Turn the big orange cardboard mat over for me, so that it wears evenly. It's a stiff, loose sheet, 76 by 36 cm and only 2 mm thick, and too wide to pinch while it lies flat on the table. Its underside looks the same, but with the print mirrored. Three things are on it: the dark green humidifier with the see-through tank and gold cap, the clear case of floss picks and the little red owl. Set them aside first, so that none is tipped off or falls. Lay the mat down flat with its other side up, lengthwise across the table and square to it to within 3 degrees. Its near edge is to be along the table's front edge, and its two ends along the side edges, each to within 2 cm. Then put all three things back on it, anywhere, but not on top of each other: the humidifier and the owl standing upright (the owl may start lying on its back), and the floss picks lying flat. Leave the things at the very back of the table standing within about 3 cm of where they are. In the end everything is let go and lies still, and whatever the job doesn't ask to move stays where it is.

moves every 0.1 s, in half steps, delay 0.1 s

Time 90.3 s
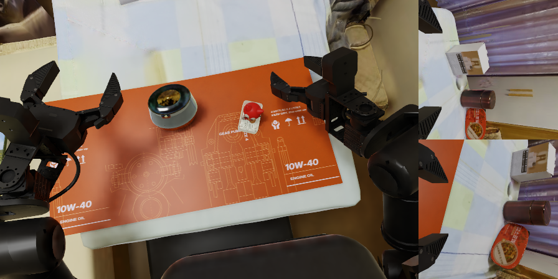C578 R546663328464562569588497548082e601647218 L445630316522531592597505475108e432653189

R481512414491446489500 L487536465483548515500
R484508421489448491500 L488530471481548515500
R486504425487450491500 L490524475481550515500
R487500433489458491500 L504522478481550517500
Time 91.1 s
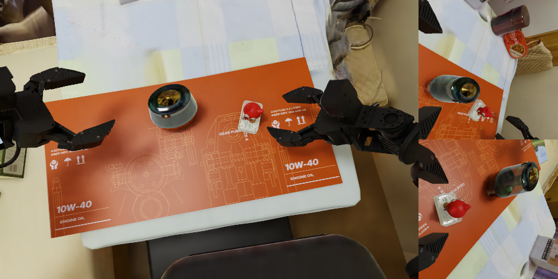C578 R538664301440573531546500589081e631622220 L452642303566561544552505415108e393627197

L558522479485532511500
L535512489492516505500
L508504499
hold
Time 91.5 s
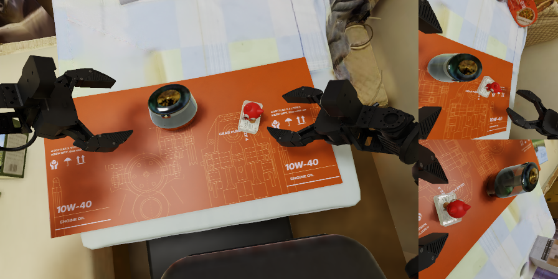C578 R538664301440573531546500589081e632621221 L461645299568568526536500407108e389620208

hold
R487516509 L511516513500506502500
R473532516 L524530524500512502500
R458546521 L544544526498514498500
R452554524 L554554526498512498500
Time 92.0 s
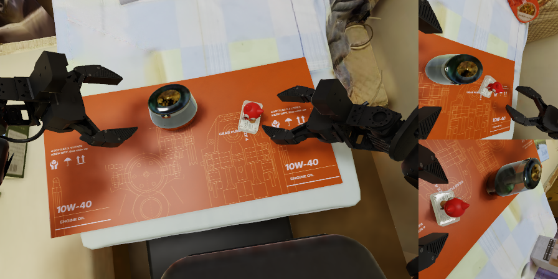C578 R535668303440574532547500588081e630623224 L464650302569569523531501405108e390622212

R454548518 L561558521498508500500
R461538515 L559554517
R471524512 L549544512
R479516508 L541538509
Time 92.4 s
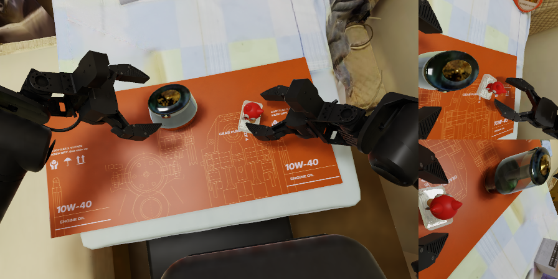C578 R527677307440574531546500589081e626628230 L475661307569569519527500404108e396628219

R490508505502500502460 L527524508
R496502502500500502460 L520516506
R500502498500500500460 L510506505502500500460
R500500500500500500473 L506502500500500498460
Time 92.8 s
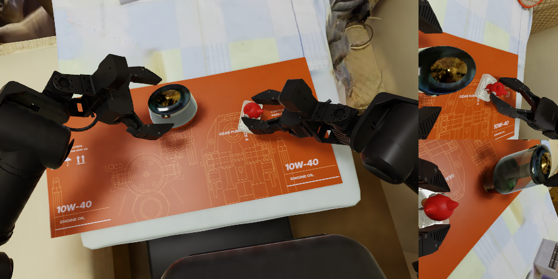C578 R526679308439573532546500589055e624629231 L480666308569569519527500404108e400631221

R500500500500500500484 L502500500500500498460
R500500500500500500485 L500500500500500500471
R500484500500500500485 L500500500500500500483
R500468500 L500500500500500500483
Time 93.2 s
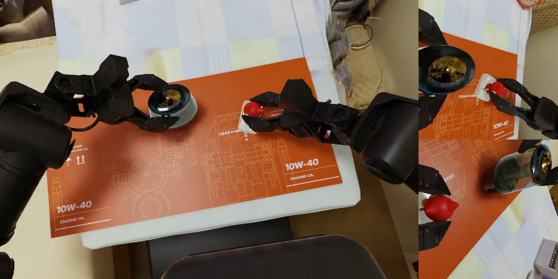C578 R526679308439573532546500589043e624629231 L480666308570569519527500404076e400631221

R496454504 L500484500500500500483
R496454504 L500468500
R496470504 L502454502
R496486504 L502450504
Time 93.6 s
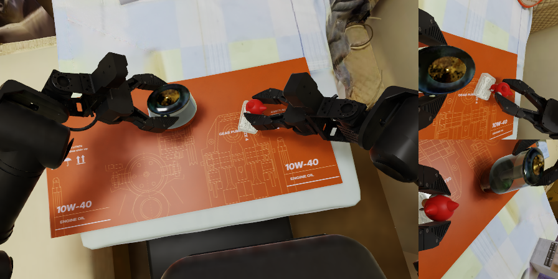C578 R526672308440573531546501589043e624629233 L480663307569569518527499404076e400631222

R496496500 L502466504
R496496500 L502484504
R496496498 L502492502
R498498498 L502494500
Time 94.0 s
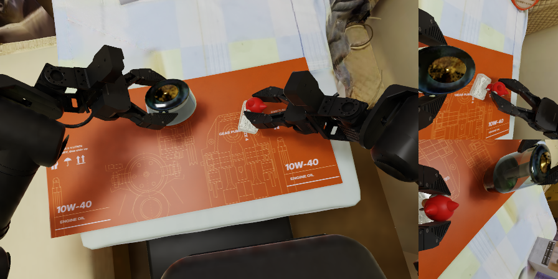C578 R526671308440573532547500589043e623630233 L480659308569569519527499404076e399629223

L502494500
L502494500
L502494500
L502494500
L502494500
L502496500
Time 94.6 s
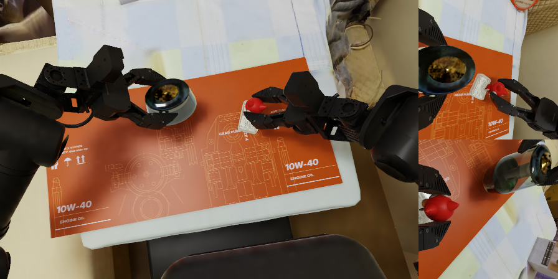C578 R526671308440573531546500589043e623630233 L480659308570569519527500404076e399629223

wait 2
R508504529500506498490 L480496522504490502490
R517508558498510498490 L460496545508480505490
R529514585498516498490 L437498563509470507490
R534518597498520496490 L424502568507466509490
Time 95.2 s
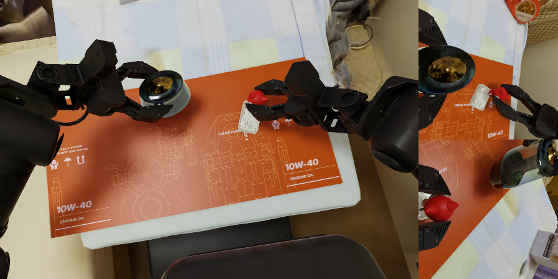C578 R527672313441574533549500587043e622630235 L477657312567569526533503406076e399629223

R542524606498524496490 L408504573507464509490
R547522614500528498490 L400504572509462507490
R551520614502530500490 L394506572508460503490
R549516614502530502490 L394506568504462500490
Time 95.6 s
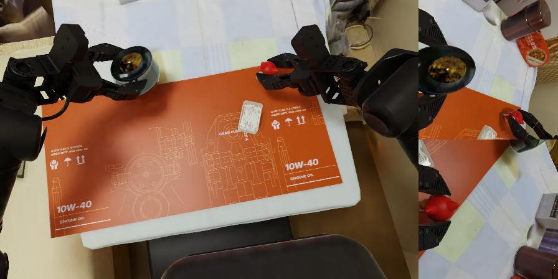C578 R538677337451575544565499576043e616633244 L456658329552570548558512420076e399630222

R546516604502528502490 L392506570500462496490
R543514596502526502490 L392502572499462492490
R530518573500520504490 L402502568497464490490
R522520556500516504490 L411506563495468490490
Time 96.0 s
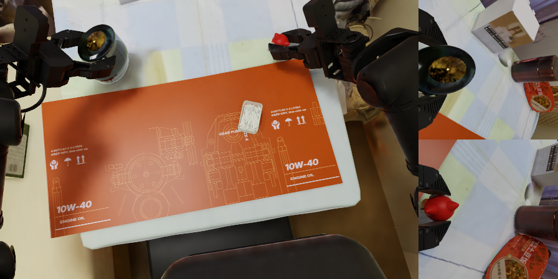C578 R547680358459574554578499562043e609635250 L436659343541569560578509438076e401631224

R510526529500510502490 L434512551495476490490
R503528512 L449516540495480492490
R498524502 L472522522496488496490
R498520498 L485522511498494498490
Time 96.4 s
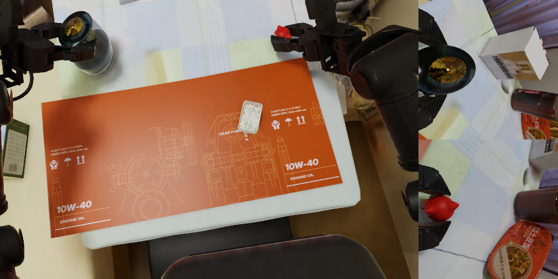C578 R550683364461573557582499557043e606636252 L424662351536569563587501450076e404631230

R498512498498500500530 L494518506
R498508498498500500530 L496516502
R498504498500500500525 L496510502500500502528
R498504498500500500510 L498506502500500500528
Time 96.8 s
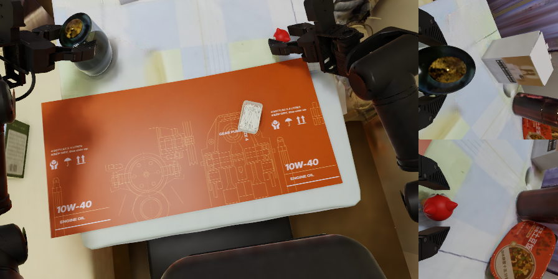C578 R550685364461573556582499557065e606636252 L423665352535569564588500452077e405632231

R505486490 L498504500500500500523
R509464485 L498508498500498500510
R516444479 L489482481
R518434473 L483456465
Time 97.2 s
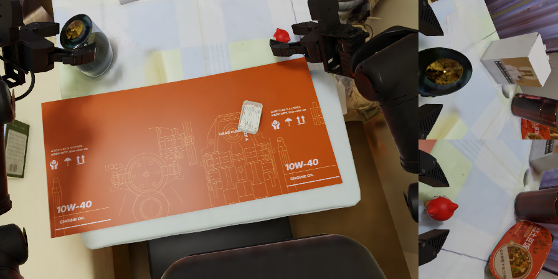C578 R550682362461573556582499557071e607636251 L422665353535568564588500452103e405632231

R518438477 L481436458500504504500
R516448481 L492434455500508504500
R509472489e518486501 L523448466502518506500
R504492496e518486503 L548464476503528508500
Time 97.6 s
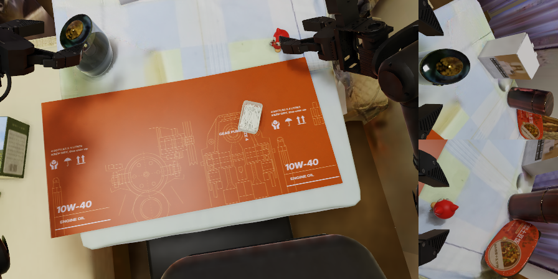C578 R554669357461573556582500557071e610634250 L421651345537568563585502448103e399628227

R504502500 L590490483505540508505
R500504500 L611510489505546508505
L624526480504550506500
L623530472502548504500
